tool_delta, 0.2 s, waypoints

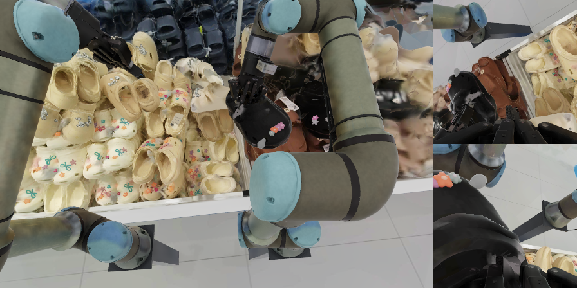R 77 575 461, -25 82 -52, -92 -37 -14, 18. L -206 393 437, 56 83 1, -77 52 37, 0. Camera 1891, -1 87 50, 100 1 0

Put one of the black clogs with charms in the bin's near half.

R536550584499503500482 L500500500500500500501
